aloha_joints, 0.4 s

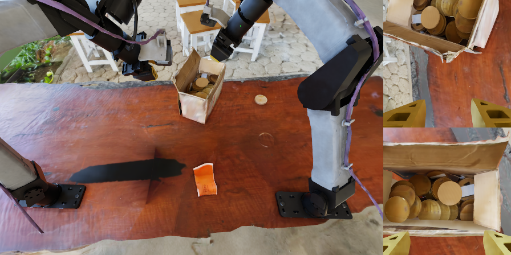R joints 29 129 145 -82 -19 -38, 412 -114 238, 19 47 -86, 94 -34 3, 58. L joints -46 103 104 -57 0 51, 318 73 242, 39 -41 -82, -90 2 -44, 34. Camera -91 -58 552, 55 4 -84, 4 -100 -2
[-0.797, 1.791, 1.822, -0.996, 0.005, 0.890, 0.37, 0.499, 2.244, 2.534, -1.430, -0.329, -0.662, 0.62]

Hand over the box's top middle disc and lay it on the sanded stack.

[-0.797, 1.791, 1.822, -0.996, 0.005, 0.890, 0.36, 0.544, 2.380, 2.564, -1.315, -0.315, -0.590, 0.62]
